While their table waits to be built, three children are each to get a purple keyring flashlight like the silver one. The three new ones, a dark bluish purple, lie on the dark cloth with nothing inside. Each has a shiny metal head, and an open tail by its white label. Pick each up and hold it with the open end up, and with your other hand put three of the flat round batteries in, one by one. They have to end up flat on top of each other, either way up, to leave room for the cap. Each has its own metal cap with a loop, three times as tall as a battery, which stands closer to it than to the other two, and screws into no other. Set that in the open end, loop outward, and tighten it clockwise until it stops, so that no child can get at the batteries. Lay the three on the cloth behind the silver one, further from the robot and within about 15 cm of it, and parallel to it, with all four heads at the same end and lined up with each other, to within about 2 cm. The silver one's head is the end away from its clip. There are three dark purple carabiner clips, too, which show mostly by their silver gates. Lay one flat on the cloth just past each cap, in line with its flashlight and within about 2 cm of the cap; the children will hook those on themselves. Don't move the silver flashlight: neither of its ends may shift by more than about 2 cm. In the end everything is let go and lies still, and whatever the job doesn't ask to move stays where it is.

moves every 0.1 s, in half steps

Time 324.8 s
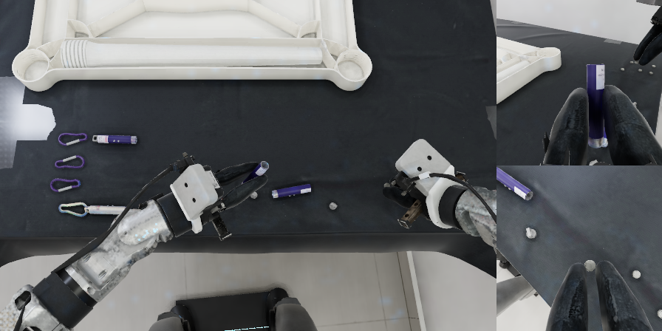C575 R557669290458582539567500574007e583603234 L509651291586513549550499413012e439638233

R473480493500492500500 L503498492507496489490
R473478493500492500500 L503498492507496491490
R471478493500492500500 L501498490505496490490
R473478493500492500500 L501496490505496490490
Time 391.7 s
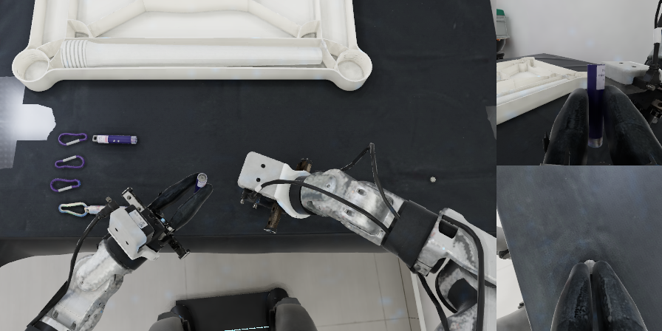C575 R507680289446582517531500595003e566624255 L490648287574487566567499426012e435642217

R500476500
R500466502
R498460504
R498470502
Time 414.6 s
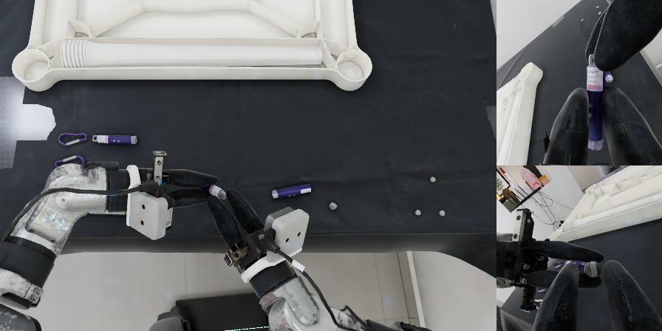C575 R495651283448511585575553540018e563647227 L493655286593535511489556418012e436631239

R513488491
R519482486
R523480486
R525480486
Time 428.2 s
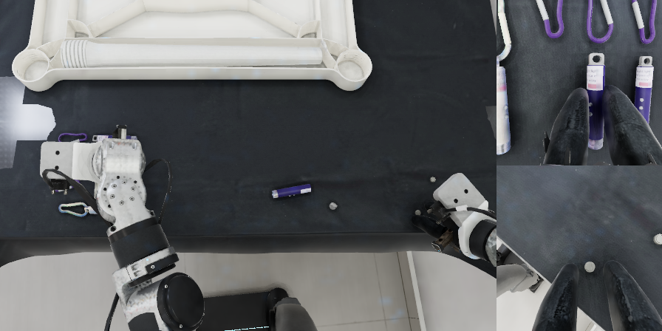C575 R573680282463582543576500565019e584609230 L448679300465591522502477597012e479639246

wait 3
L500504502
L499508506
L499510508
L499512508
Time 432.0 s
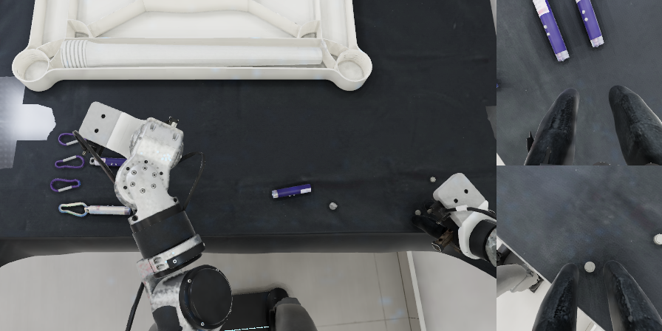C575 R573680282463582543576500565019e584609230 L467670305478594528540483590026e488632248

L543490510496530498500
L543492510496530498500e513480507
L545492510496530500500e513480507
L532496503496524502500
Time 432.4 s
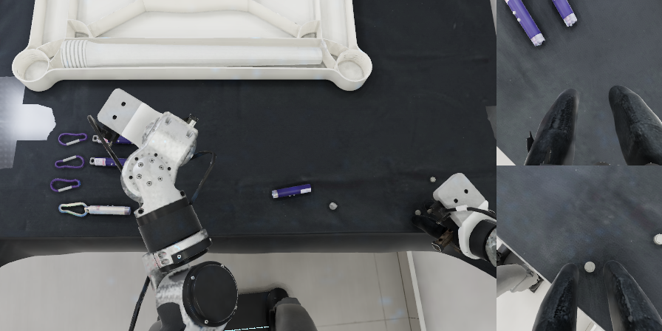C575 R573680282463582543576500565019e584609230 L473668306483594529553484583026e489630249

L532500501496526500500
L540494504498530500500
L544492506498534500500
L537492508498526500500
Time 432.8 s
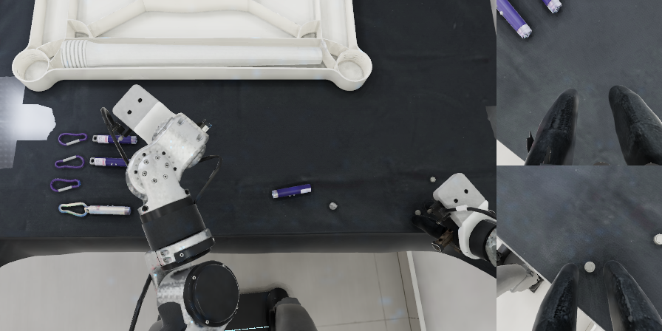C575 R573680282463582543576500565019e584609230 L478668306487595528565487575026e490629250

L537492508498528498500
L539492508498530498500
L544492506498536500500
L534492505500526500500
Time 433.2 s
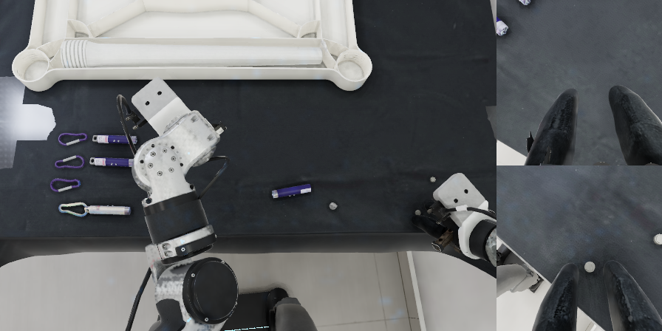C575 R573680282463582543576500565019e584609230 L483668306491596528576488564026e489628251

L534492503500526500500e508486505
L538492504500530500500e505484507
L534496499498534502500
L536500497496536502500
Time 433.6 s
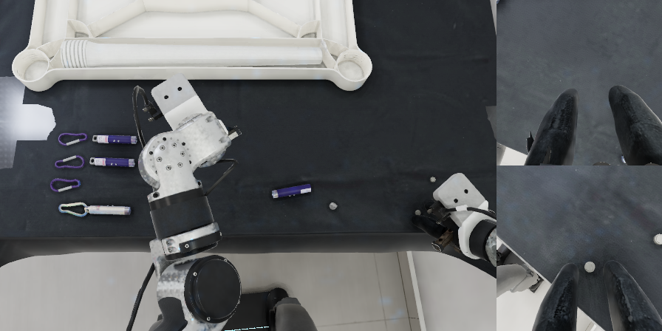C575 R573680282463582543576500565019e584609230 L488667307496596529585488551026e490626251

L536496499498540502500
L536494499500536502500
L536496497500538502500
L541494496500540502500
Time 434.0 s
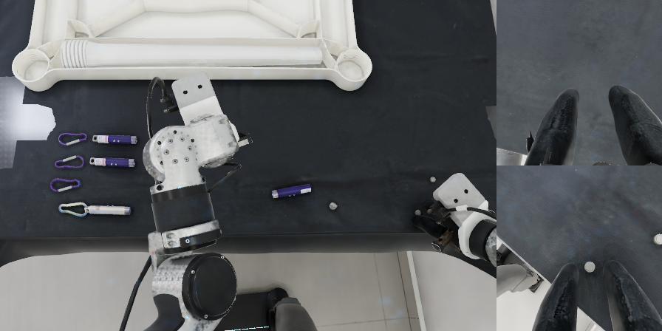C575 R573680282463582543576500565019e584609230 L493667306500596528594490533026e489626252

L534494497500534500500
L537494495500536500500
L539496496500540500500
L533496495500534500500
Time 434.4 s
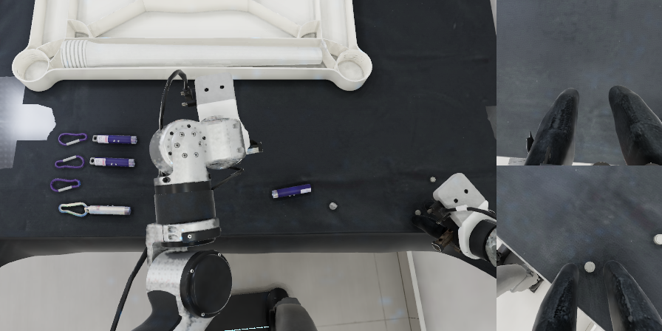C575 R573680282463582543576500565019e584609230 L498667305504596527599492514026e487625253

L533498493502536500500
L537498489502542500500
L537500487502548500500
L540504484500552500500
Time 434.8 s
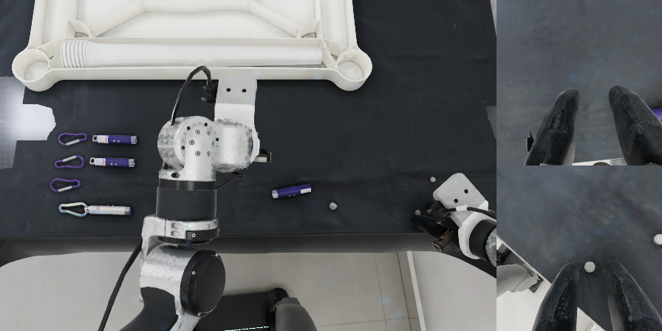C575 R573680282463582543576500565019e584609230 L502667304510596528599493490026e485625255

L538504482500552500500
L538506478500552500500
L538508476500552500500
L538508476500550500500
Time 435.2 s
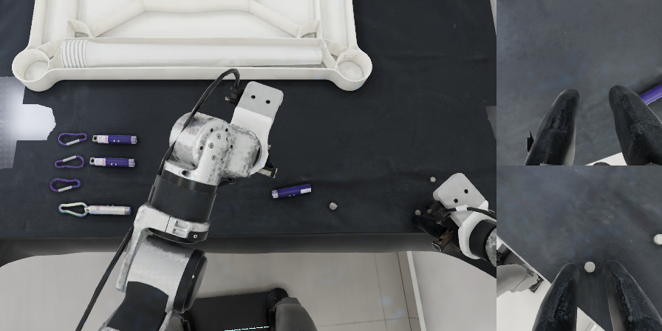C575 R573680282463582543576500565019e584609230 L507668302516595526592495461026e480624257

L535508475500550500500
L534504479500550498500
L532500481502548496500
L534500481503546494500
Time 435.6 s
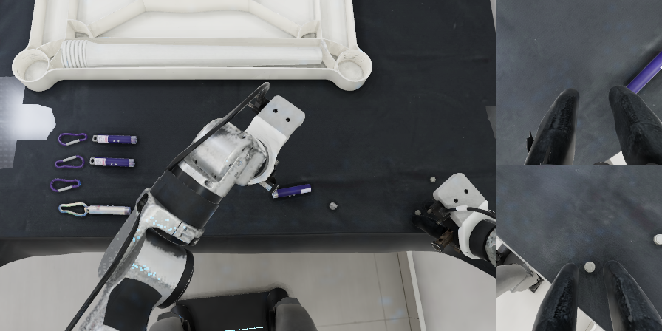C575 R573680282463582543576500565019e584609230 L511670298521595521577497436026e476622258

L528498485501532494500
L523496488501530494500
L523496488501530494500
L519496490503528494500
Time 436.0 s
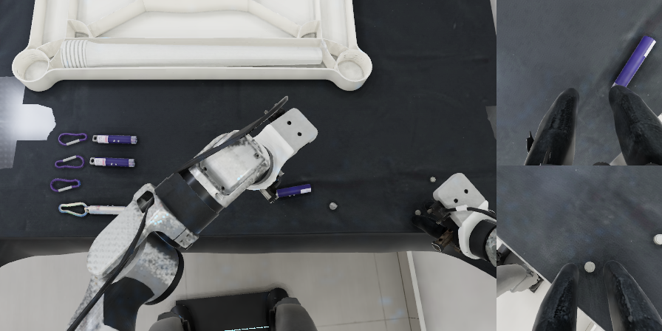C575 R573680282463582543576500565019e584609230 L514671296525595517563497422026e474621259

L523496490503528494500
L519494494503524492500e487480509
L516492496503524492500e489478509
L517494492499520492500
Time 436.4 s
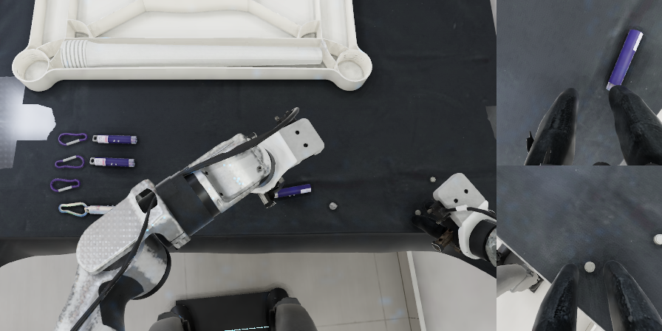C575 R573680282463582543576500565019e584609230 L515671295528595516551499414026e472619260

L521494490499518492500
L518490496501514492500
L516488500501514492500
L514486503503512494500
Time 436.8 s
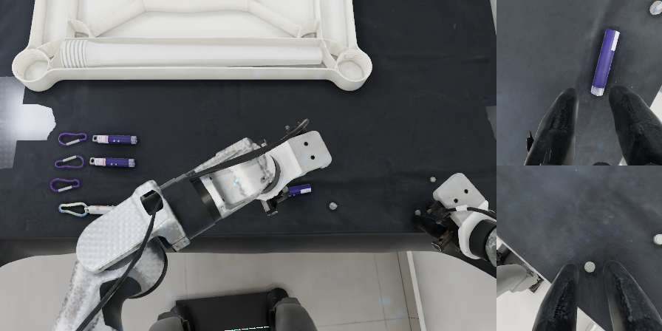C575 R573680282463582543576500565019e584609230 L517673291531595510539497408026e472618260

L512486505503510494500
L512488505503508494500
L511486507503506492500
L509486509503506492500
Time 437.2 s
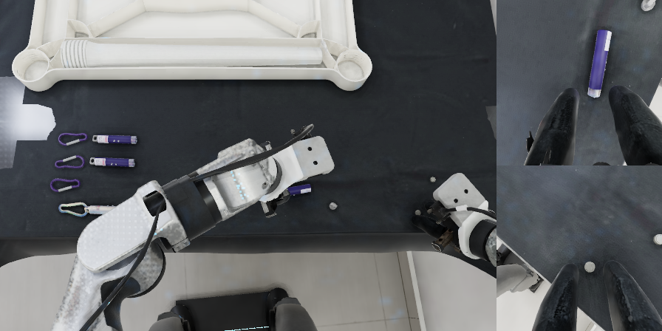C575 R573680282463582543576500565019e584609230 L518673291532594508532497405026e472618260

L511484507503506492500
L511486507503506494500
L511484507503506494500
L511484509503506494500
